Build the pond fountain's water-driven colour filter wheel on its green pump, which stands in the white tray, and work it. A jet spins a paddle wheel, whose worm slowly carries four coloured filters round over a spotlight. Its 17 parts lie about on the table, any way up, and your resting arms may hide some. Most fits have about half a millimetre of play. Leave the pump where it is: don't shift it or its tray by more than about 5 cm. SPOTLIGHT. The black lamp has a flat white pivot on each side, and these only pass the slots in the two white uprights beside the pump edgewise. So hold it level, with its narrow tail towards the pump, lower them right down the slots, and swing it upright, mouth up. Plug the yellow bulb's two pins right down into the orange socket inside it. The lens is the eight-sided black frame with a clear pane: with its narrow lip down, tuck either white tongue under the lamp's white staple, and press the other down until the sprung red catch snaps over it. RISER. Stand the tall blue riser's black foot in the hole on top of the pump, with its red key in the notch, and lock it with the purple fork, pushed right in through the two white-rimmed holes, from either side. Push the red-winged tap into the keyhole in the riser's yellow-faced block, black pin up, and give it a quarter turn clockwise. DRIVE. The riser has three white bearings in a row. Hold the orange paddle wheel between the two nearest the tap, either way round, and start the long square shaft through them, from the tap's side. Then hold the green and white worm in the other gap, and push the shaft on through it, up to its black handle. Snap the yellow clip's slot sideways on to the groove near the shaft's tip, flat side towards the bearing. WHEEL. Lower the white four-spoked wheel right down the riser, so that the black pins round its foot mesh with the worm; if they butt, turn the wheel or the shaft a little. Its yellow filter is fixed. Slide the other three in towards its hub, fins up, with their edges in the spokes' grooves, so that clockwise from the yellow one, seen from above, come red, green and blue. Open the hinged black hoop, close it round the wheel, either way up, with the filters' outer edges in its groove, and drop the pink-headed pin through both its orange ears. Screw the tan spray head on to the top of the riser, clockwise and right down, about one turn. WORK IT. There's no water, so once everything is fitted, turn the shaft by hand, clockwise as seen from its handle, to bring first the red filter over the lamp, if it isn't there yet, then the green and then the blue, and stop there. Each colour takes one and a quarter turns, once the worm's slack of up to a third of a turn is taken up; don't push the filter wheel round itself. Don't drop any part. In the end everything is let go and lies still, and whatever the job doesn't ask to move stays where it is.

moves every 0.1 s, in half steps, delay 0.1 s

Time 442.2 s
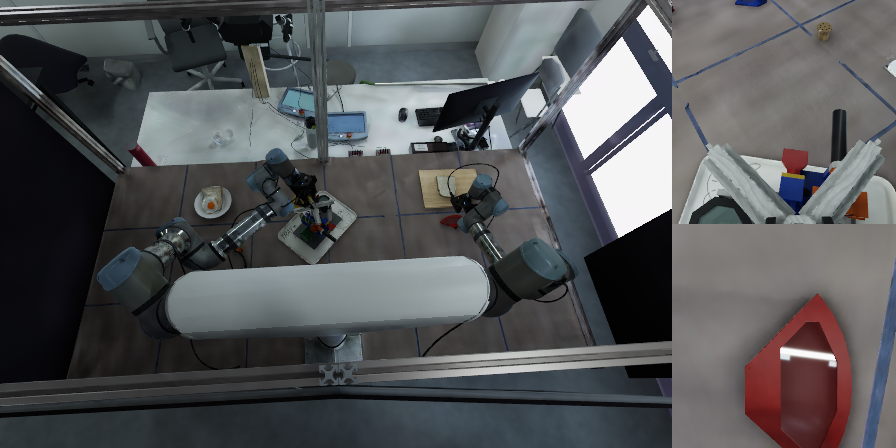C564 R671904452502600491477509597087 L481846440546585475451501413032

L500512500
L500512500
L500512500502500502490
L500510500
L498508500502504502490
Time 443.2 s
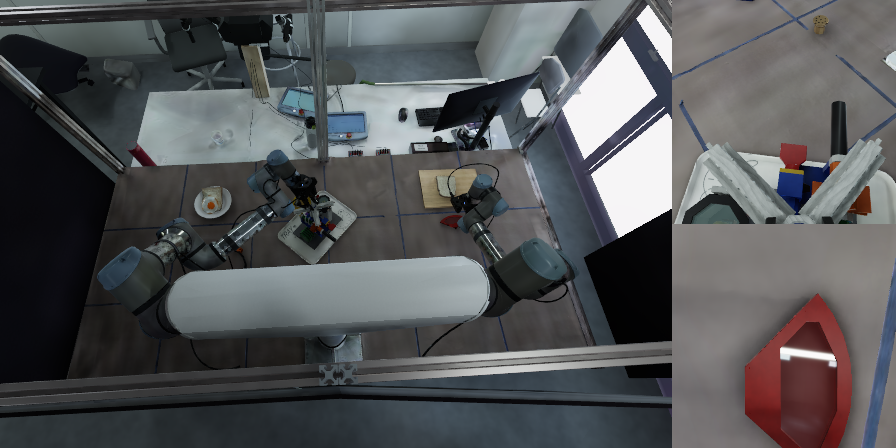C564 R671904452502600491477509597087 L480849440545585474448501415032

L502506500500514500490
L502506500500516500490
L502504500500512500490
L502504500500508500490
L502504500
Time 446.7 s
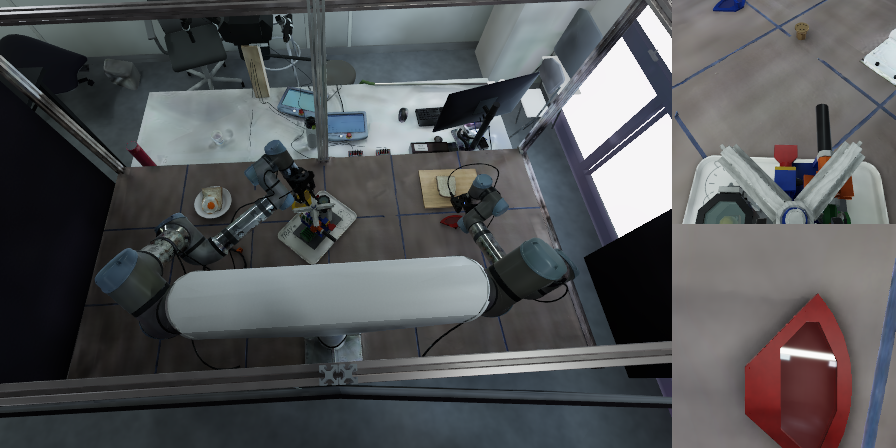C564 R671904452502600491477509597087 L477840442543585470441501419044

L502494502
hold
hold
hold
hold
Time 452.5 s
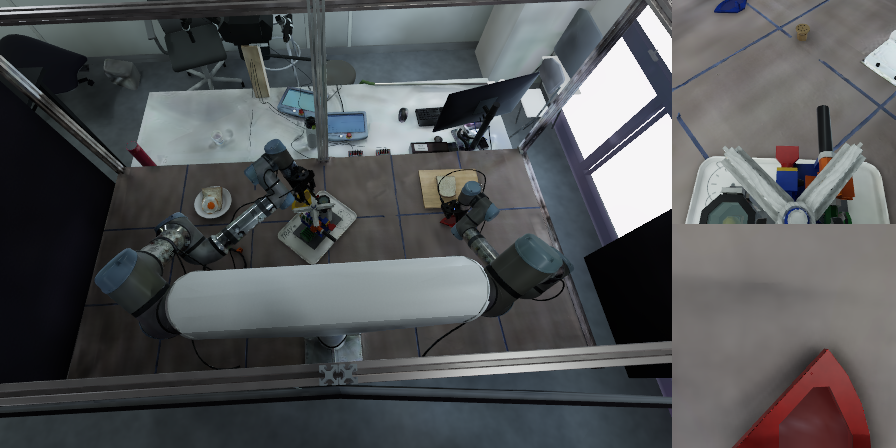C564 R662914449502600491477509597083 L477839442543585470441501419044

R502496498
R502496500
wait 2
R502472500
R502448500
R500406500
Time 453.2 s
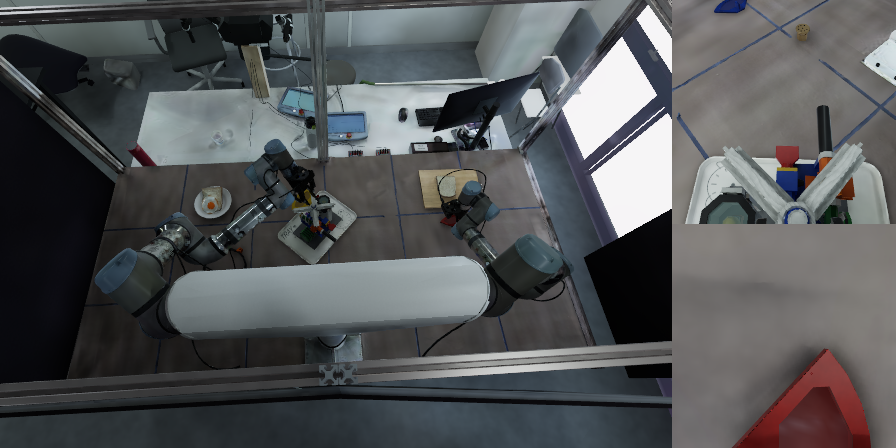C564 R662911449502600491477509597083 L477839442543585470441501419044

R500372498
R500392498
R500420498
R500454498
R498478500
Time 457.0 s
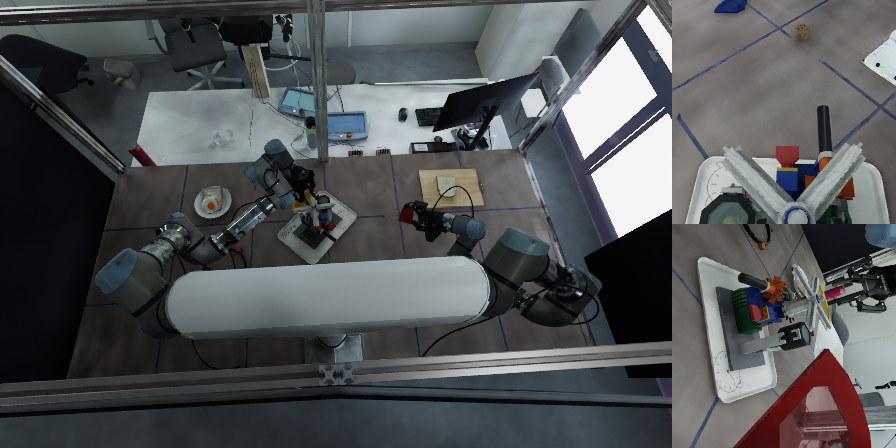C564 R572826421419537545480410538083 L477839442543585470441501419044

R388408461534482534490
R384406459536482534490
R372396456538480538490
R361388452542478541490
R392412462532484532490
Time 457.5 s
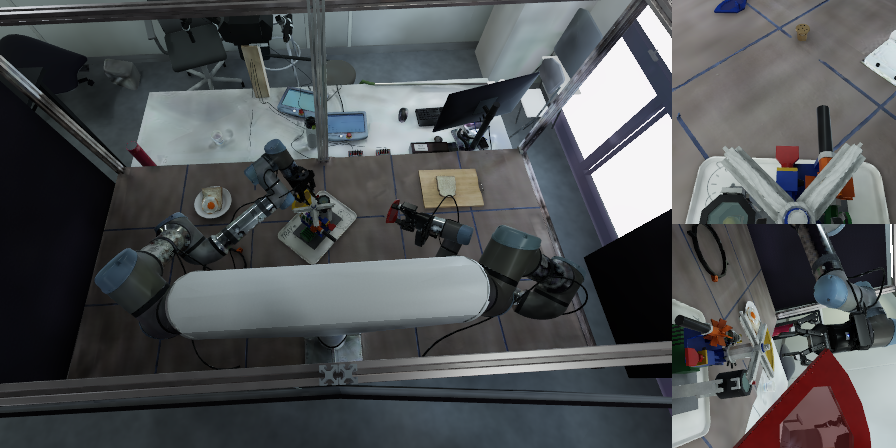C564 R556813415410515542493402521083 L477839442543585470441501419044

R390410460534482534490
R386410459534482534490
R374400455540480538490
R363392452542478541490
R392414462532484532490
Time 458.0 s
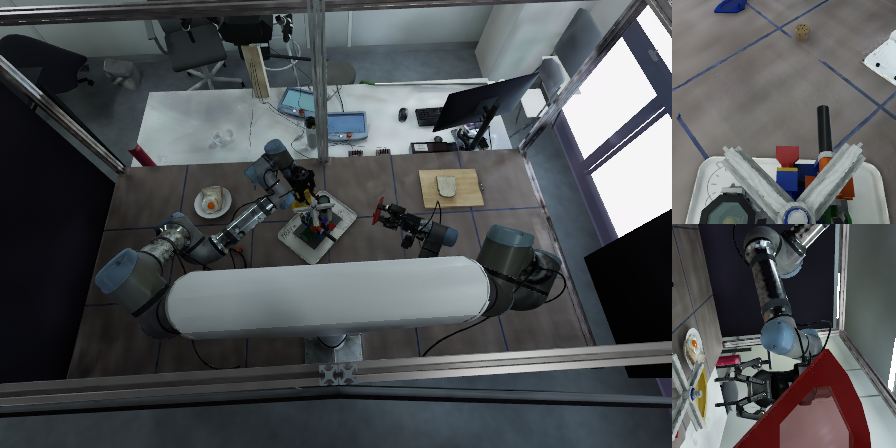C564 R536797408406488531512401500083 L477839442543585470441501419044

R425440474523490523490
R457466485513494513490
R478484493506498506490
R490492497
R496498498
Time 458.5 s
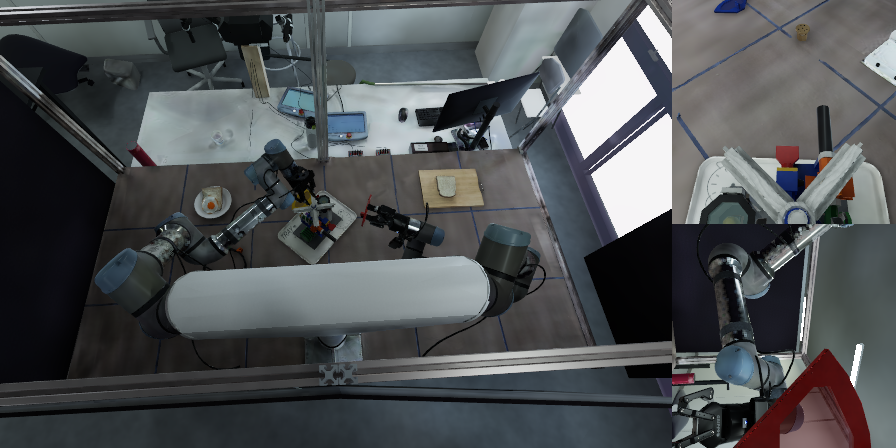C564 R529791406406479527520402493083 L477839442543585470441501419044

hold
hold
hold
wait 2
L520486495502496496478
L543472492502490494478
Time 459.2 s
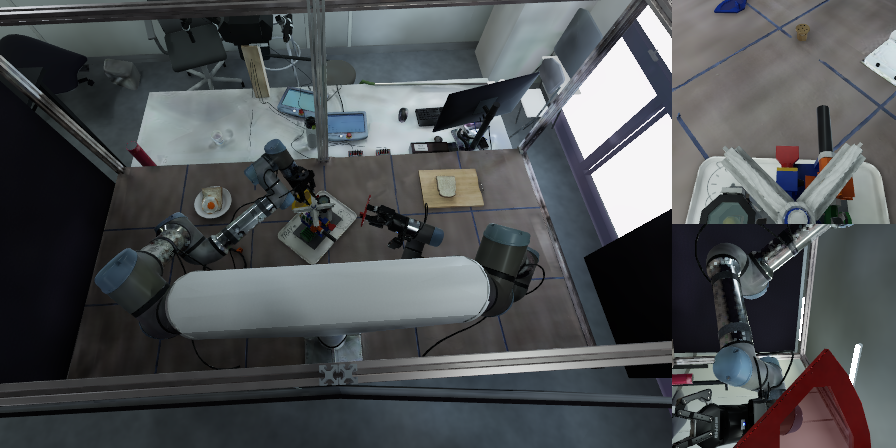C564 R529791406406479527520402493083 L477839442543585471441502419044

L579448483503484488478
L608428470503478482490
L629408457501474476486
L635396448500472472500
L634388436496472468500
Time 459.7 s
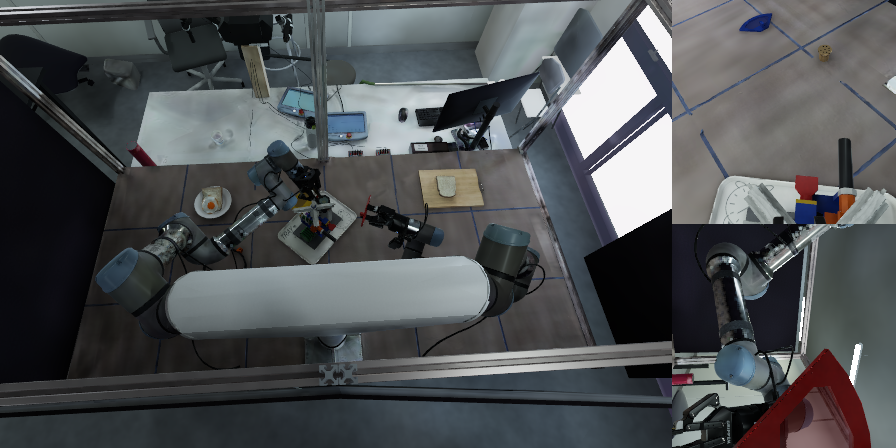C564 R529791406406479527520402493083 L491830439552582477451507413022

L601412446496480474500
L598408440494480474500
L592402429490482471500
L595390417486482467500
L592380403480482463500
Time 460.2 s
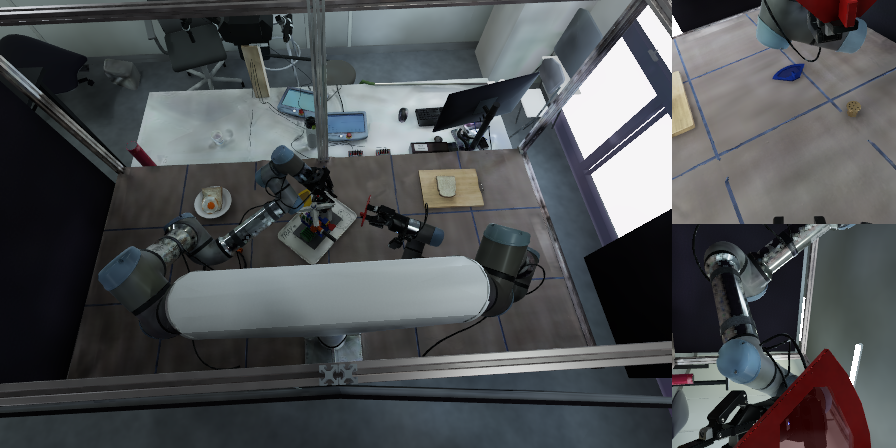C564 R529791406406479527520402493083 L506815430566573481463510408022

L588374393476484461500
L565402416480488469500
L556400407476492469500
L550398401474494468500
L537420420477496475500
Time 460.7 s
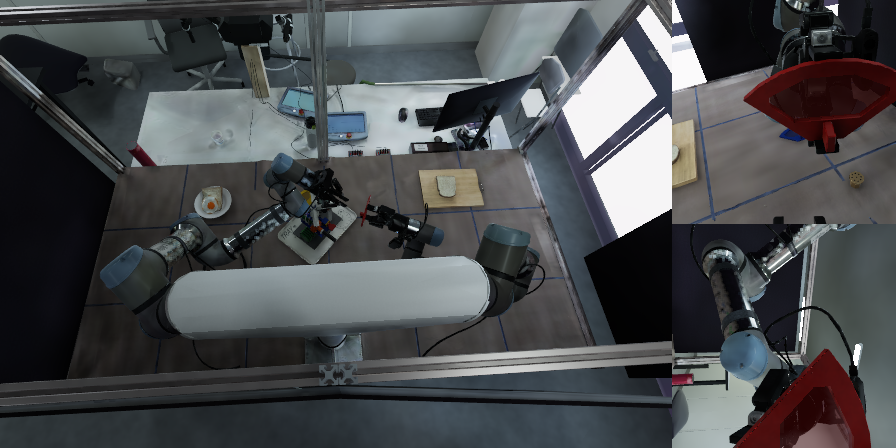C564 R529791406406479527520402493083 L518797415580556479472505404022

L526442439485498481500
L516464463491500489500
L509480479496500494500
L507490488
L504494492
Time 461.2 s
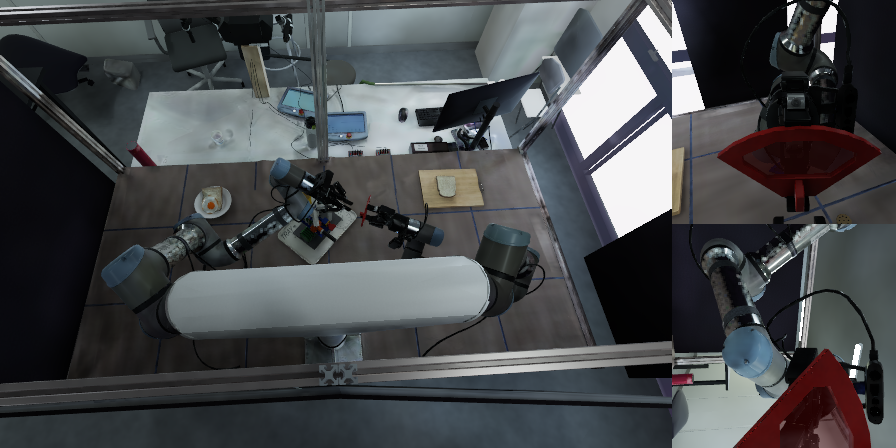C564 R529791406406479527520402493083 L520792409584550477472502404022

L504496496
hold
hold
hold
hold
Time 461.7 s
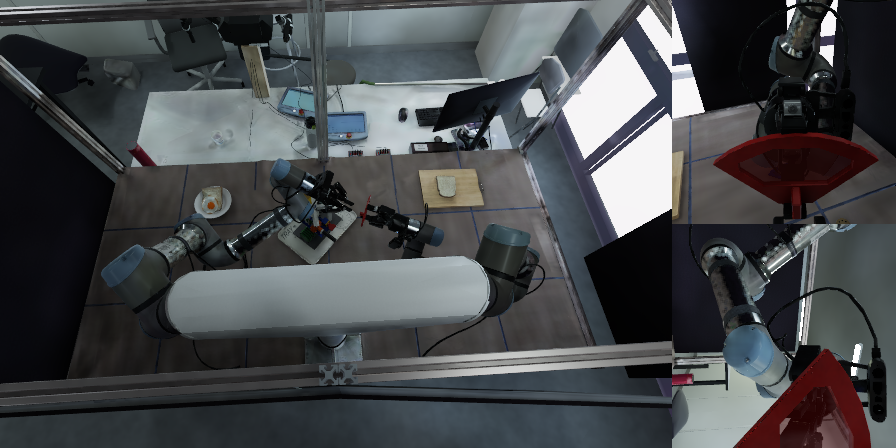C564 R529791406406479527520402493083 L521791409584549477472502404022

hold
L504506500
L508508498
L514510497
L516512495
L518512493498500500500
L520512493
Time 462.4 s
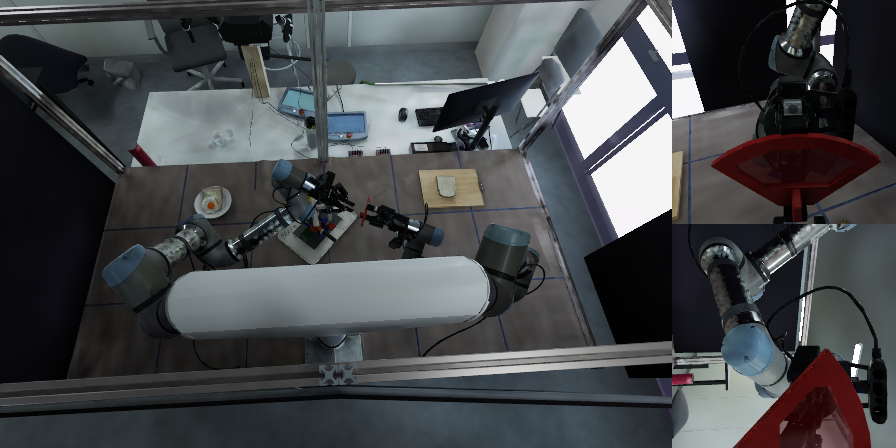C564 R529791406406479527520402493083 L523793408584549477472502404022

L520512493
L522512493
L522514493
L520514495
L516512495
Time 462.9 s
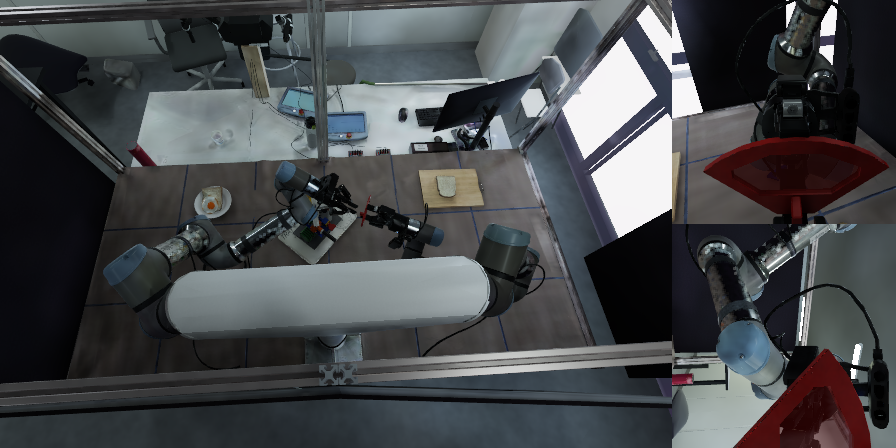C564 R529791406406479527520402493083 L525794407584549476472501404022

L516510497
L514510497
L514508497
L510506497
L510506497
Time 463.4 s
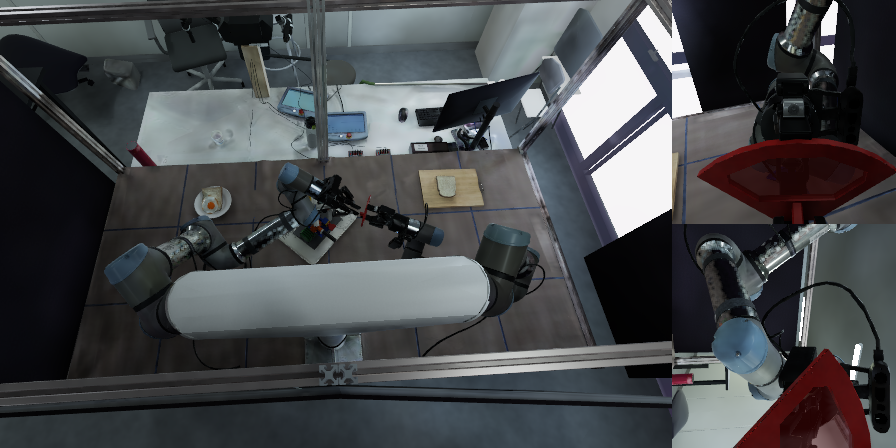C564 R529791406406479527520402493083 L528796406584549476472501404022

L510506497
L510508499
L510508499
L508506498
L508506498
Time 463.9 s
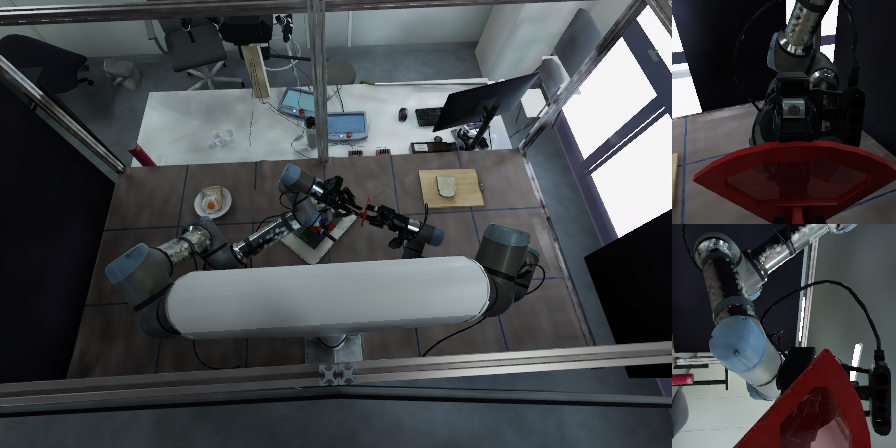C564 R529791406406479527520402493083 L529796406584549476472501404022

L506504498
L506504498
L506504498
L508506498
L508506498
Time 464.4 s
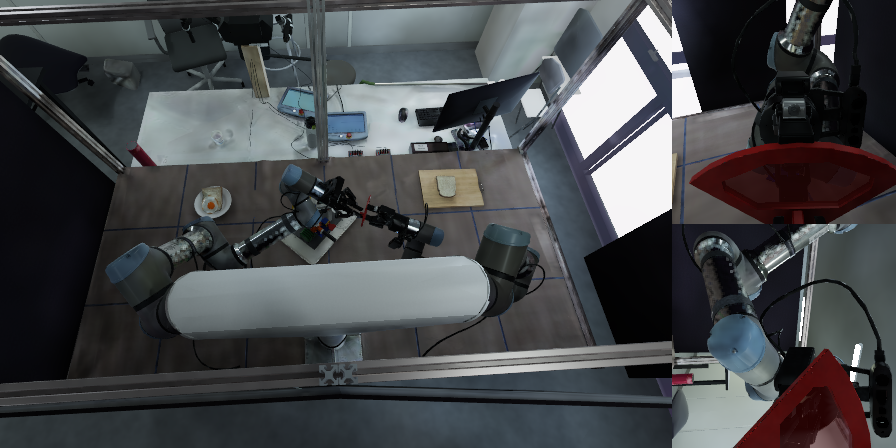C564 R529791406406479527520402493083 L530797406584549476472501404022

L506506498
L506504498
L506504498
L506504498
L506504498
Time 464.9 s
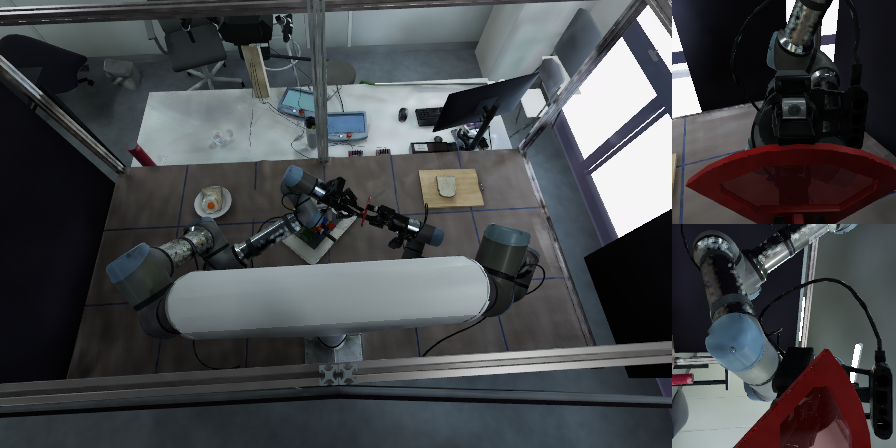C564 R529791406406479527520402493083 L531798405584549476472501404022

L504504500
L504504500
hold
hold
hold
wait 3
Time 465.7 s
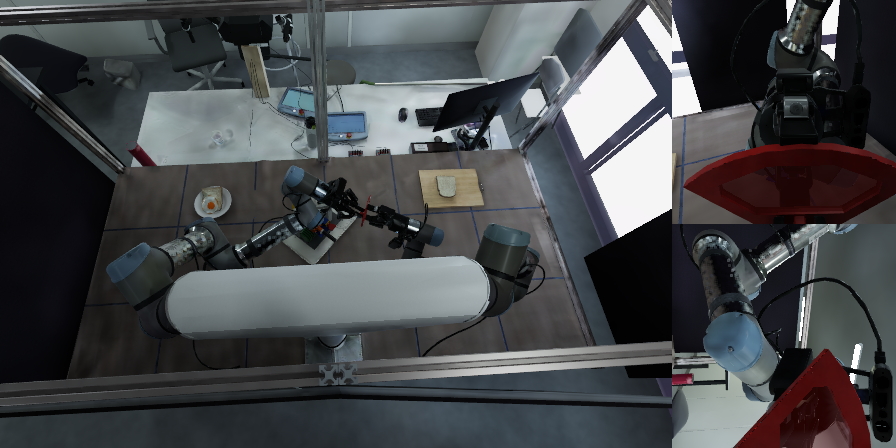C564 R529791406406479527520402493083 L532798405584549476472501404022

L498498500500500500478
L498498500500500500478
L500498500500500500478
hold
L500500500500500500486
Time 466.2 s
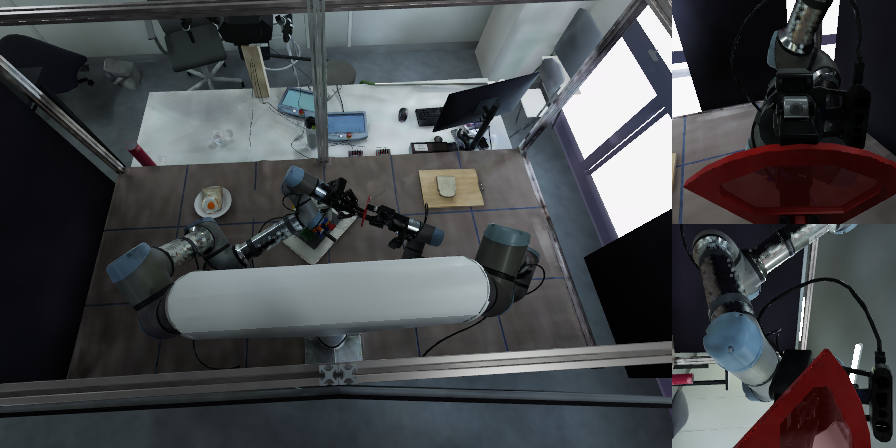C564 R529791406406479527520402493083 L532798405584549476472501404008

L500500500500500500492
L500500500500500500492
L500500500500500500492
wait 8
R500500500500500500514
hold
hold
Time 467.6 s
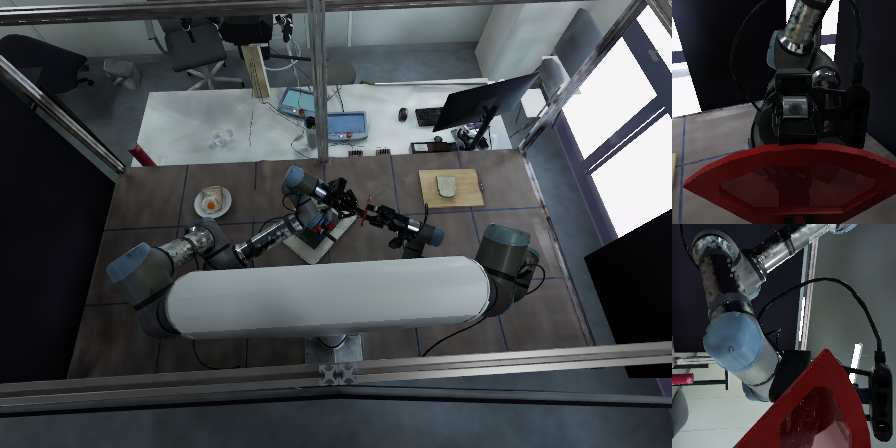C564 R529791406406479527520402493083 L532798405584549476472501404008

hold
hold
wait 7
R510502497
R518504495
R527506492
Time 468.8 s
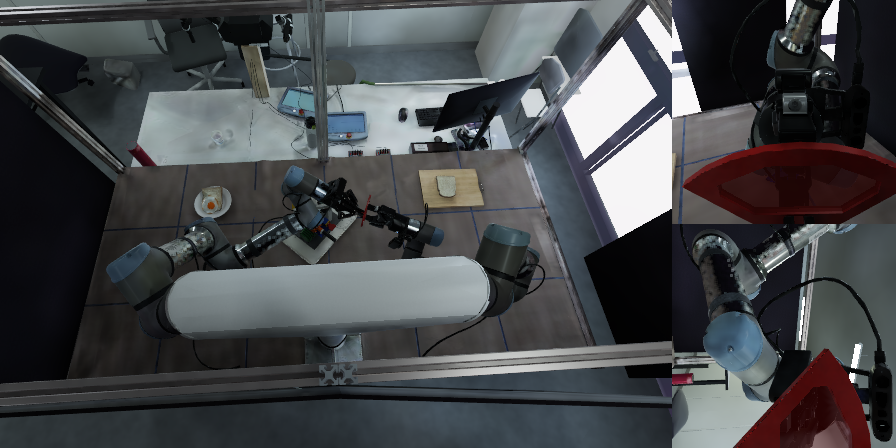C564 R530791405406479527520402493087 L532798405584549476472501404008

R531506490
R531506490
R531506490
R529504492
R525504491
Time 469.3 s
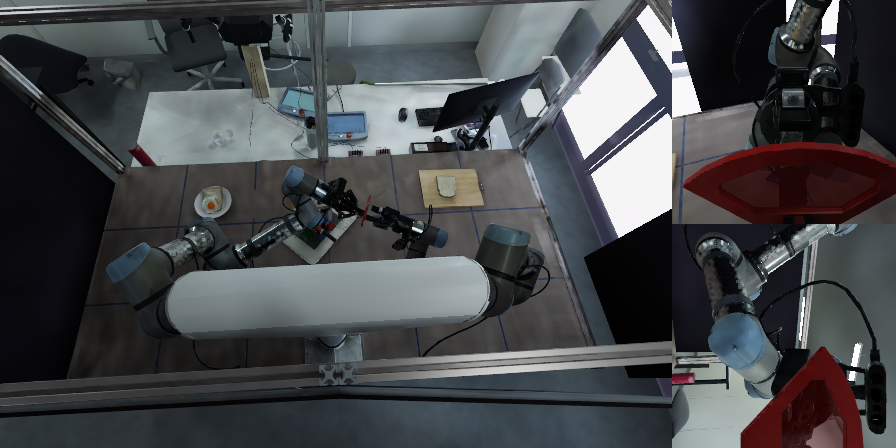C564 R534792404406479527520402493087 L532798405584549476472501404008

R522504493
R520504493
R518502493
R518502495
R516502495
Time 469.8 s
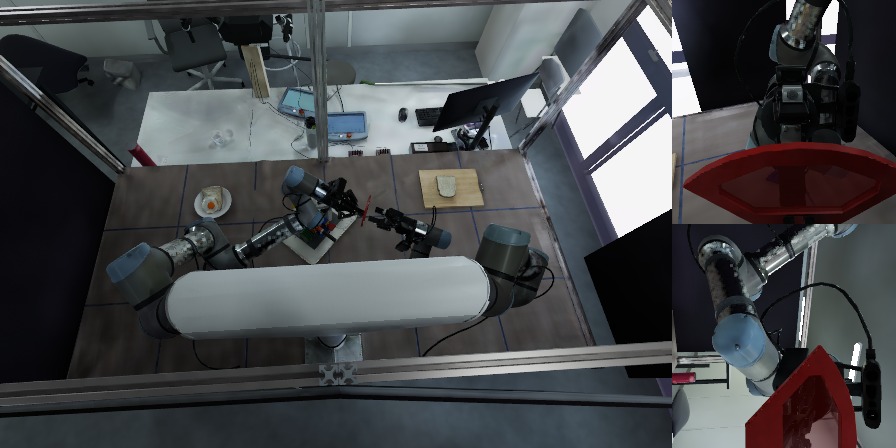C564 R537793403406479527520402493087 L532798405584549476472501404008

R514502495
R512502495
R512500497
R510500497
R510500497
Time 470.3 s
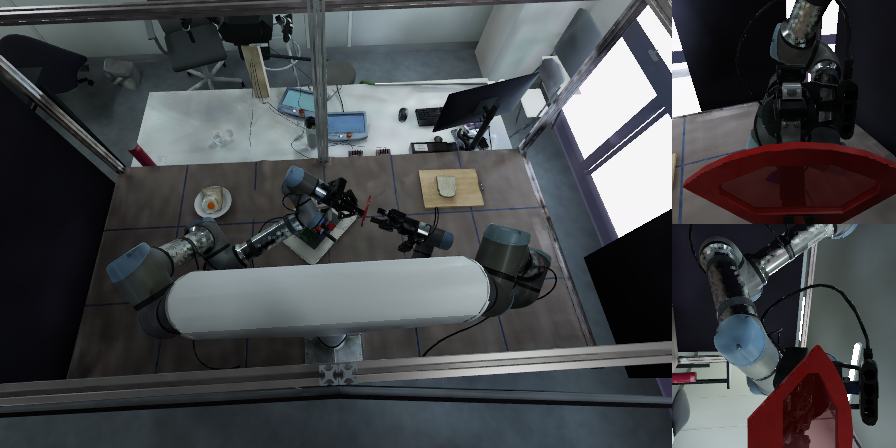C564 R539793403406479527520402493087 L532798405584549476472501404008

R508500496
R508500496
R508500496
R508500496
R508500496
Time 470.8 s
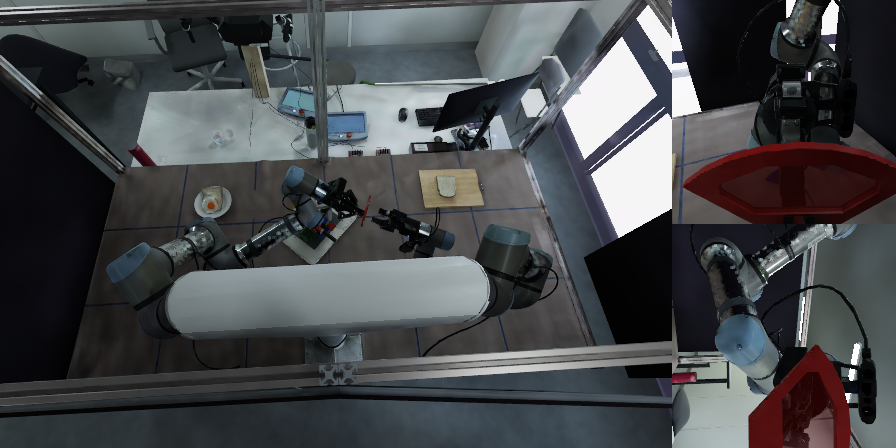C564 R540794402406479527520402493087 L532798405584549476472501404008

R508500496
R508502496
R508502496
R508500498
R506500498
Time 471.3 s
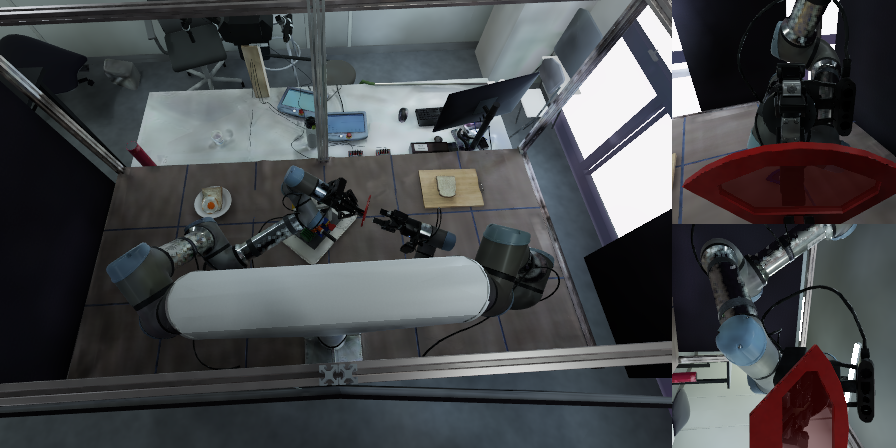C564 R541794402406479527520402493087 L532798405584549476472501404008

hold
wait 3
L500480500
L500462500
L500426500
L498394502
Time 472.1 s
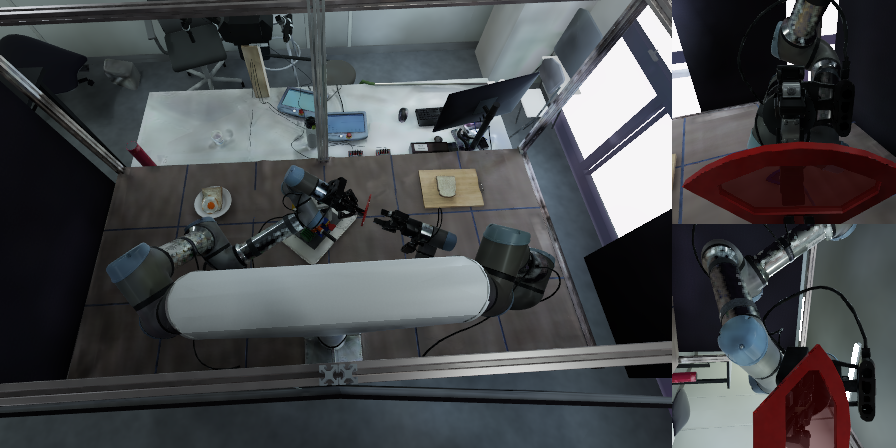C564 R542794402406479527520402493087 L532796405584549476472501404008

L498372500
L498356500
L498350500
L498346500
L498382500
